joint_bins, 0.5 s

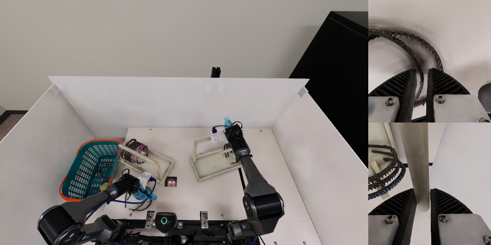R joints 9 91 -85 -24 58 -84, 429 -295 241, 57 -25 -78, 82 28 50, 17. L joints -35 78 -31 -9 45 -9, 142 163 23, -2 -12 -99, -31 -94 13, 14. Camera -61 -38 923, 64 0 -77, 1 -100 1

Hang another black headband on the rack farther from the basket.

128 128 128 128 128 128 0 127 128 128 129 128 127 0
